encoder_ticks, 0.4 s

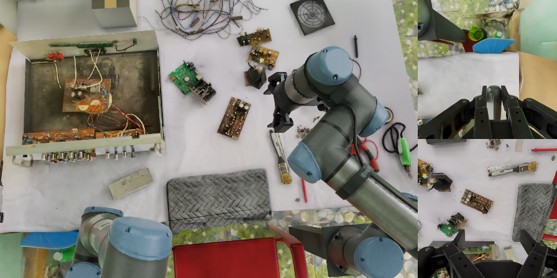R joints -48 -85 -103 -72 100 132, 425 -133 292, 0 24 -97, -100 0 0, 88. L joints -13 -64 -129 -78 90 -100, 198 663 194, -1 0 -100, 6 100 0, 25. Camera 171 52 1222, 20 -2 -98, -8 -100 0
1506,1076,881,1224,3184,3554,88,1898,1321,584,1162,3076,905,25

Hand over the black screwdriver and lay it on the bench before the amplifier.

1506,1076,881,1224,3184,3554,87,1952,1342,559,1166,3076,916,0
